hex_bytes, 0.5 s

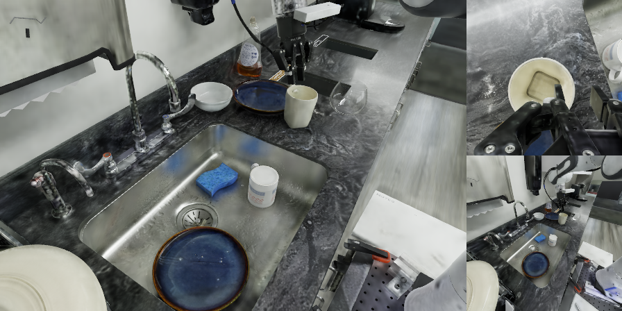R 198 387 794, 23 93 -27, -78 1 -62, 34. Camera 554, 3 65 76, 100 -5 0

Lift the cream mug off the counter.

7FB8088048008008009D0
